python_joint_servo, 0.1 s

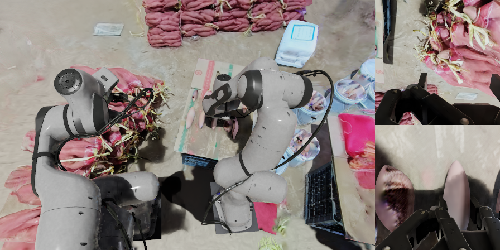R joints -23 26 22 -138 -17 153 29, 447 -199 18, -14 5 -99, 29 96 0, 35. L joints 3 -63 7 -161 4 126 6, 346 278 428, 46 1 -89, 1 100 2, 89. Camera -167 7 1138, 47 -3 -88, -7 -100 0
right.servo_j([-0.397, 0.462, 0.386, -2.405, -0.291, 2.677, 0.505])
right.gripper.move(0.035)
left.servo_j([0.058, -1.093, 0.121, -2.806, 0.066, 2.191, 0.102])
left.gripper.move(0.089)

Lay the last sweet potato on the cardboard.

right.servo_j([-0.383, 0.483, 0.374, -2.399, -0.305, 2.687, 0.517])
right.gripper.move(0.000)
